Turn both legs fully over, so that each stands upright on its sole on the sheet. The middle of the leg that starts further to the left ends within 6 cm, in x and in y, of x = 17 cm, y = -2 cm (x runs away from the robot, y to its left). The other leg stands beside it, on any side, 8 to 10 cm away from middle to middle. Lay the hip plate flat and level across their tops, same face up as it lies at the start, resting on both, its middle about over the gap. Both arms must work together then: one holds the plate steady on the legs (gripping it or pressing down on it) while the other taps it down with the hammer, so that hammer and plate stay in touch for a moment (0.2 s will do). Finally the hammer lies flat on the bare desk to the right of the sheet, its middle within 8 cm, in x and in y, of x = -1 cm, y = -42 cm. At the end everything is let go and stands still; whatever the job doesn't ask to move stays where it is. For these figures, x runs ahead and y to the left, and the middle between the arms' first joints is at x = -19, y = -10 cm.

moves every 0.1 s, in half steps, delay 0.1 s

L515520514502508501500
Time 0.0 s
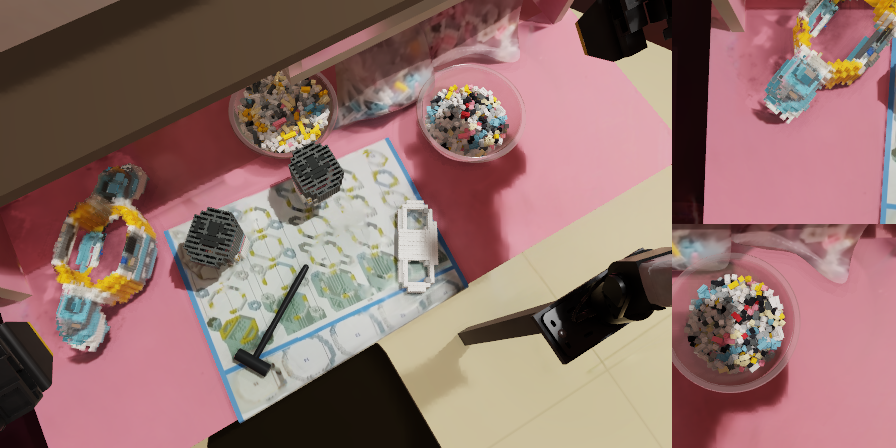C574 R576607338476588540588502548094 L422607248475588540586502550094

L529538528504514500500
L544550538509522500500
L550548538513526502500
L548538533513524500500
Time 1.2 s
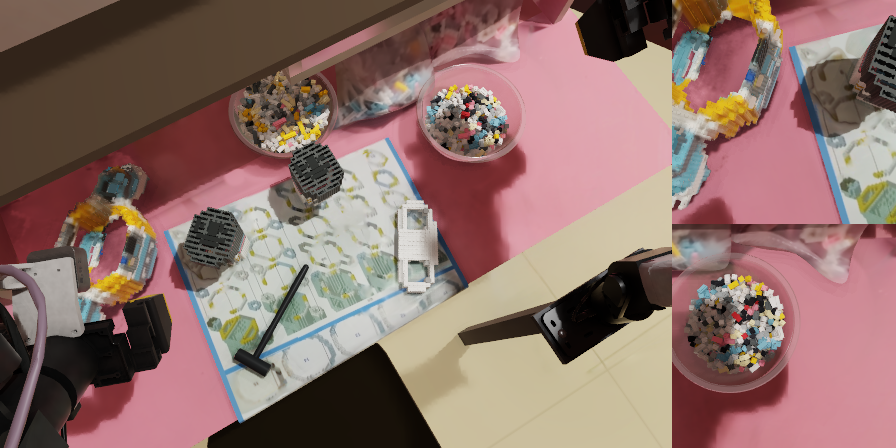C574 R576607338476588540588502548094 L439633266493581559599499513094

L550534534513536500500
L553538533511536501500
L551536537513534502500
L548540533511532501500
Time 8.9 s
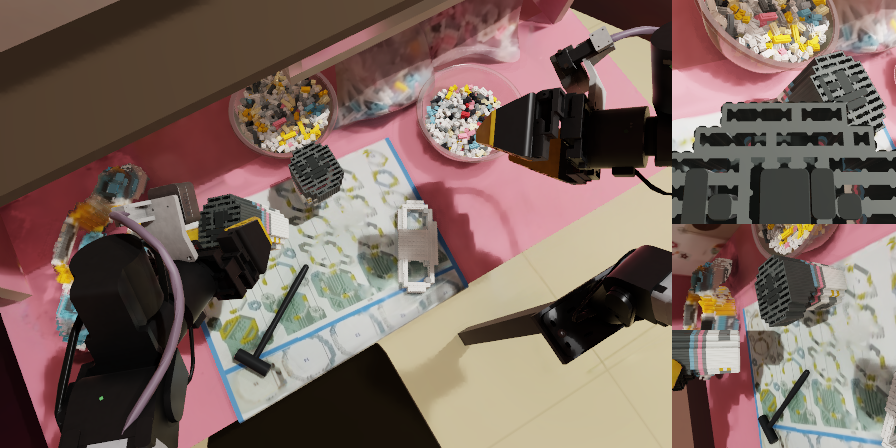C574 R543622305419555521557581510094 L472638290531555577586448502062

R470510462472512529500 L543506481493478443490
R470512465473514527500 L540506482493478443490
R471514468473516527500 L540508482491478442490
R471514472473518527500 L538510483491478442490
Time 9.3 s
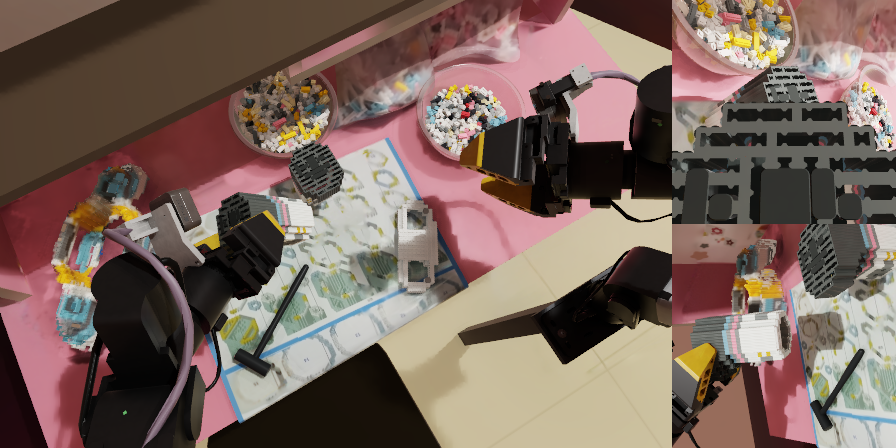C574 R537623299412544517545589502094 L477636290535546581571430509062

R471516472474518525500 L535512484490476444490
R471516477475518523500 L532512485489474445490
R470518483476520521500 L530514486489472445490
R470514489479520521500 L527512487491472446490
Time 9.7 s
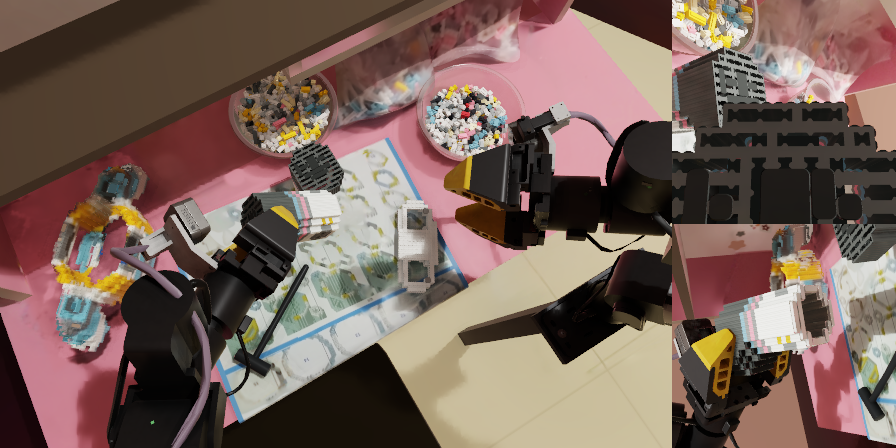C574 R532625292406531516531595492094 L484634290539536585548413514062

R469514496479520519500 L524514487491470446490
R468516502481518515500 L524512487491470446490
R466520505482518513500 L523512489491470446490
R462518508486514511500 L521512490489470450490
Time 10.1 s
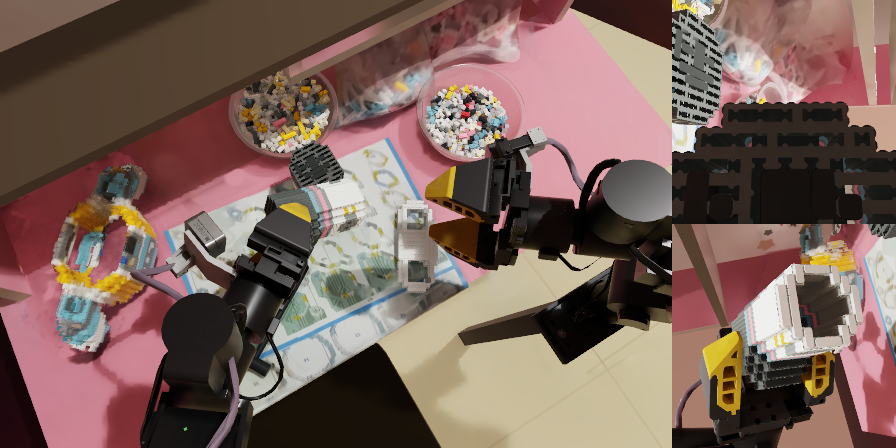C574 R524627289404520518517597482094 L491632290538524589518403519062

R459518511487512507500 L518514491489472454490
R453518514492510503500 L513516493490474462490
R447516516495508502500 L510520494490476466490
R446512518497506501500 L501528494491482478490
